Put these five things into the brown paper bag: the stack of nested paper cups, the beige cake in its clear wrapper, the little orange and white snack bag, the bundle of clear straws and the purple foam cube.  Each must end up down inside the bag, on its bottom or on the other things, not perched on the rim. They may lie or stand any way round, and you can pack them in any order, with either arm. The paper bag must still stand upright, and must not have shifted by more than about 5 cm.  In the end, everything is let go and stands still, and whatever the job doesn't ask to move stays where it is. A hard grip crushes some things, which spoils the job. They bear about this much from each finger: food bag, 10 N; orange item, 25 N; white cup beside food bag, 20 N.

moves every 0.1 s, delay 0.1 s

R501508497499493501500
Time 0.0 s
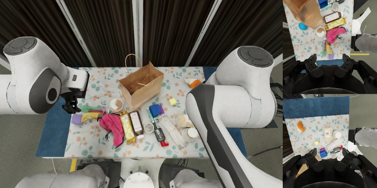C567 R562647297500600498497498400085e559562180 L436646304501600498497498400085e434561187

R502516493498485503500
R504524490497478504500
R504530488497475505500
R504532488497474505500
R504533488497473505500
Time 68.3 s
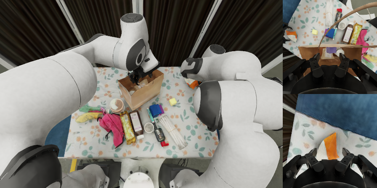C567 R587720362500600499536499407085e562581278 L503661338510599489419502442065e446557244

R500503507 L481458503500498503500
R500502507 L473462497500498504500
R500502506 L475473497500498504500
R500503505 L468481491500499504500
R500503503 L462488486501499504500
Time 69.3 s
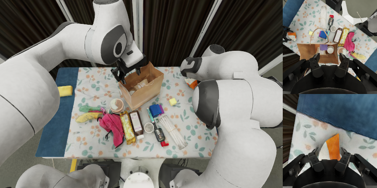C567 R587721365500600500535500406062e562583280 L487644328511599487420501440065e437553227

R500499499500500500495 L452499465502501503520
R500499498 L454499464502501503516
R500499498 L457498462502500503507
R500499498 L458498460502500503500
R500499498 L460498459502500503500
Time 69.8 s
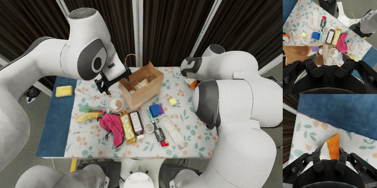C567 R587721365500600500535500406057e562583280 L474643314511599487420501440085e430554211

R500498498 L461498458502500503500
R500496498 L461498457503500503500
R500494498 L462497457503500503500
R500489498 L463497458503500503500
R500485498 L465497462503500503500
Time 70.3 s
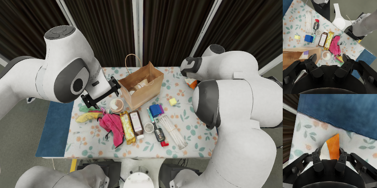C567 R587721365500600500535500406057e562582279 L464643299511598486420500440085e424559194

R500482498 L468497467503500503500
R500482497 L471498473503500503500
R500484495 L475498480502500503500
R500483494 L480499488502500503500
R500482493 L484499495502500503500
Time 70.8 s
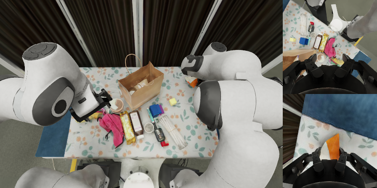C567 R587717366499600501535501406057e562581278 L458642288511599487419501441085e421565182

R500482493 L486499500502500503500
R500482493 L487499502501500504500
R500483492 L487498503501500504500
R501483492 L487498504501500504500
R501484492 L490498503
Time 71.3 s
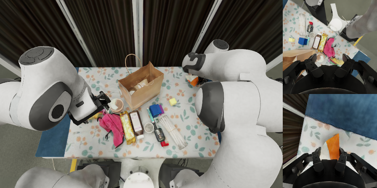C567 R587713366498600501535502406057e562579276 L457643287510599488419501441085e420566179

R501487492 L493497502
R501490492498499498500 L497497501
R501492492498499498500 L499497501
R501494492498499498500 L500497501
R501494492498499498500 L501498501
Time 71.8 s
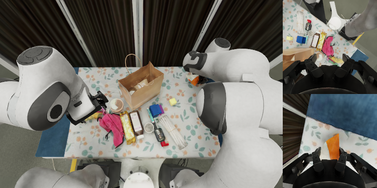C567 R587711366498600501535502406057e562578275 L454642287508599489419499441085e420566179

R501494492498499498500 L501498501
R501494494
R500495496
R499497498
hold
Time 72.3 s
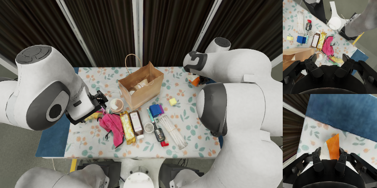C567 R587709364499600500536500407057e562577274 L454642288508599489419500441085e420566179

hold
hold
R501502501
R501501501
R501501501
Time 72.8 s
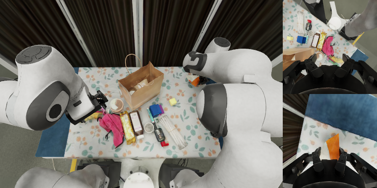C567 R587709364499600499535500406057e561576273 L454642288508599488419499441085e420566179

R501501501
R501501501
R500501501
R500501502
R500501502
R500501502
R500501502
R500501502
R500501502
R500501502
R500478502
R500454502
R495438501500496500500
R489429498500493502500
R478437496501486503500
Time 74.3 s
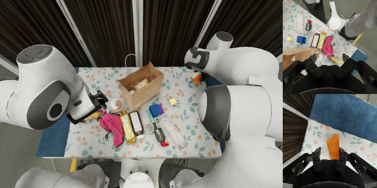C567 R587700366500600500537499407057e561573270 L454642288507599488419499441085e420566179

R470449494501480504500
R464460493501474505500
R462468491501472506500
R462470491501471506500
R463470491501471506500
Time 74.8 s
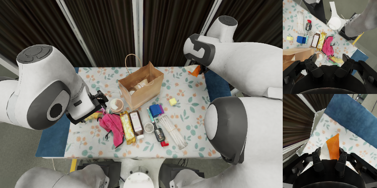C567 R577682367496600501559503419057e561566261 L454642288507599488419499441085e420566179

R463468491501470507500
R462467492501470507500
R462465493502470507500
R462465495502471508500
R462465496502471508500
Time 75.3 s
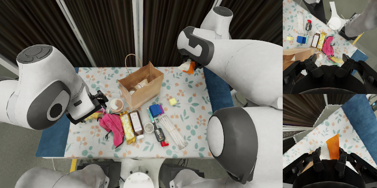C567 R563672365492600499583506445057e560563256 L454642288507599488419499441085e420566179

R462465496502471509500
R462466497502471509500
R461466497501470509500
R461466498501470508500
R461466498502470508500
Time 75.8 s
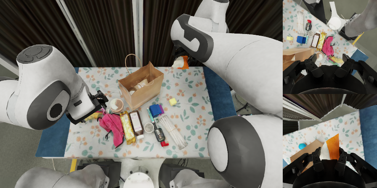C567 R550661364486599496597512477057e558561253 L454642288507599488419499441085e420566179

R461466498502471509500
R461466498502471509500
R459468494501473508500
R456471490501475508500
R466479491501482507500
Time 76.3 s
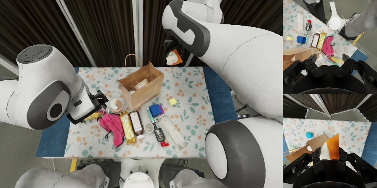C567 R536649364482598492597519513057e557561252 L454642288507599488419499441085e420566179

R464485485501487506500
R463488480500489505500
R463489477500491505500
R460491472500493505500
R459493467500495504500
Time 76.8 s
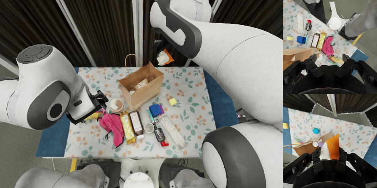C567 R523645360481598490595521525057e555560249 L455642288507599488419499441085e420566179

R458495463500497504500
R467496469501499503500
R467497469501500503500
R466497470502501503500
R462498468502501503500
